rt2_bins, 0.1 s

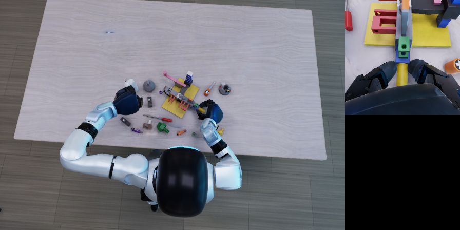R 289 -98 34, 33 59 -73, 89 -46 3, 15, tips -16 79 126, -15 101 124, -51 51 53. L 295 213 187, 71 17 -68, 4 -98 -20, 27, tips 3 65 126, 3 99 132, 43 43 56. Camera 31 27 996, 23 1 -97, 3 -100 0

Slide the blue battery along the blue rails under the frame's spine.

0 129 129 129 128 127 128 255 128 128 128 128 128 128 128 128 128 128 128 128 128 128 128 168 128 128 128 128 128 128 128 128 128
